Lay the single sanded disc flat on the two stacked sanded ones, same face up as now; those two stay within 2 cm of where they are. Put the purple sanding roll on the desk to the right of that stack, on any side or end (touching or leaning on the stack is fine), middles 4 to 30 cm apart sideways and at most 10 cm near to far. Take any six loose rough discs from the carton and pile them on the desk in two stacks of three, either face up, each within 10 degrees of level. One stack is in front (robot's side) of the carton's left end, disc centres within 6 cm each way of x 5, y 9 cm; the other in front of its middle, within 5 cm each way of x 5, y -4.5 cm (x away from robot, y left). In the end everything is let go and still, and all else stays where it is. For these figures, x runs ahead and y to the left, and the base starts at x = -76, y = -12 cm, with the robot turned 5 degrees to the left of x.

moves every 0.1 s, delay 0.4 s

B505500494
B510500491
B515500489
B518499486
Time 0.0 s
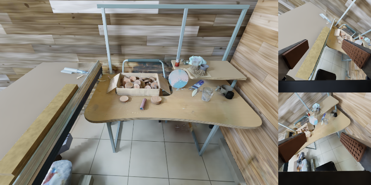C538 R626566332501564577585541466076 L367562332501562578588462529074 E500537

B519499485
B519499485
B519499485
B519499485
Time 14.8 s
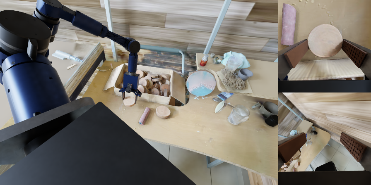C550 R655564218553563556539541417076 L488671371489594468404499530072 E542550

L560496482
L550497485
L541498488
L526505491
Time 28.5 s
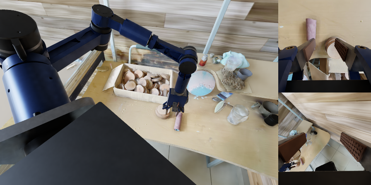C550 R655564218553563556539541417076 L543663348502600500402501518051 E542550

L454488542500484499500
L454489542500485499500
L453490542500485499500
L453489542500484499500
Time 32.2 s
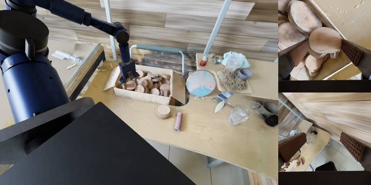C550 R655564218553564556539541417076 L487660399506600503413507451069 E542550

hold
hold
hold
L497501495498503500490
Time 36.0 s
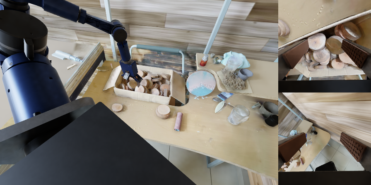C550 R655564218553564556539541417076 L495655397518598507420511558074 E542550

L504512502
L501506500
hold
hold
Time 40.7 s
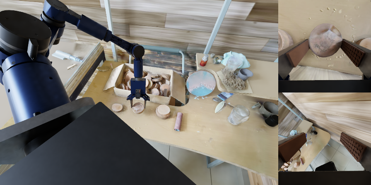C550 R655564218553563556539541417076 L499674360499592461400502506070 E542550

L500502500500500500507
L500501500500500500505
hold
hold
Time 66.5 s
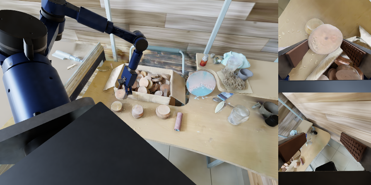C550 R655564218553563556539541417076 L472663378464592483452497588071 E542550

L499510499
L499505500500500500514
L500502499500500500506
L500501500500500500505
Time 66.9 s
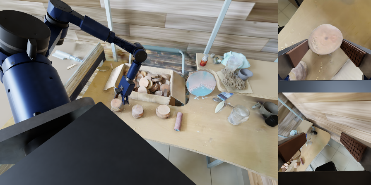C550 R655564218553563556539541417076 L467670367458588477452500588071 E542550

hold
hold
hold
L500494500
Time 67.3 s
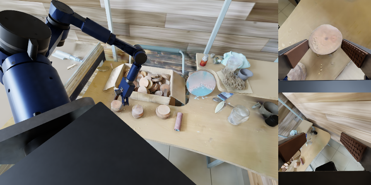C550 R655564218553563556539541417076 L467673367458588477452500588073 E542550

L500488500
L501475500
L502463501
L505457504
L507454505
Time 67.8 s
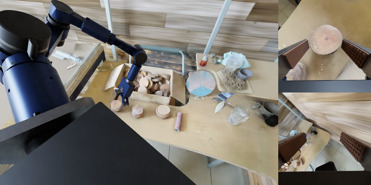C550 R655564218553563556539541417076 L467671367458588477452500588074 E542550

L507461505
L507470504
L504480502
L503488501
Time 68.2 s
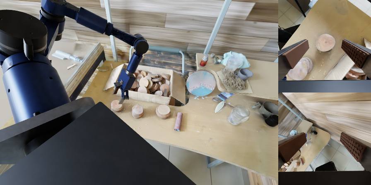C550 R655564218553563556539541417076 L468652368458588477452500588074 E542550

L502495501
hold
hold
hold
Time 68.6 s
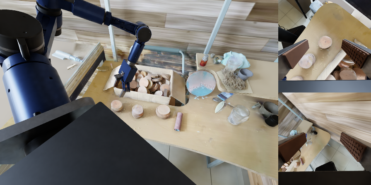C550 R655564218553563556539541417076 L470644369458588477452500588074 E542550

hold
hold
hold
hold
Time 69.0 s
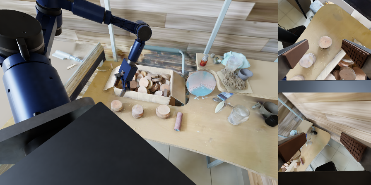C550 R655564218553563556539541417076 L470643369458588477452500588074 E542550

hold
hold
hold
hold
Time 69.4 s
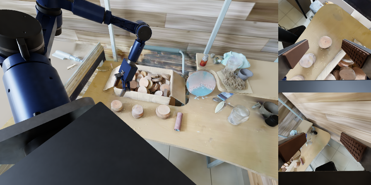C550 R655564218553563556539541417076 L470643369458588477452500588074 E542550

hold
hold
hold
hold
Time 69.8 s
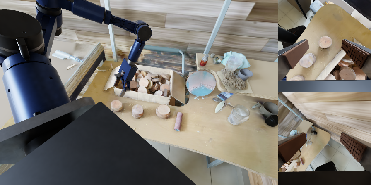C550 R655564218553563556539541417076 L470643369458588477452500588074 E542550

done
